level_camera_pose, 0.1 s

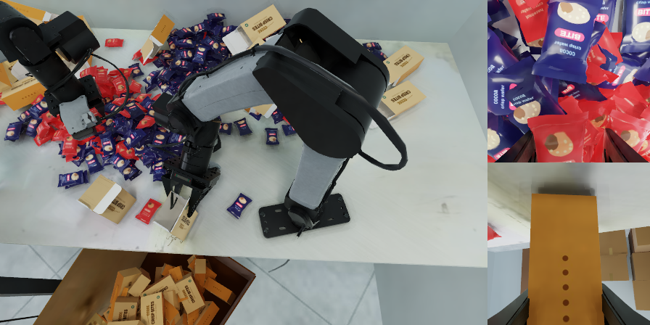R -126 529 153, -31 63 -71, 92 -1 -40, 41. L -357 521 370, 2 100 2, -87 2 -49, 45. Camera 599, 0 90 43, 100 0 0
R469632288469563429592499460041 L411630342502600502413502451045

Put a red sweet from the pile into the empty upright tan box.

R469632288470564429592499460039 L412630342504600503413504451044
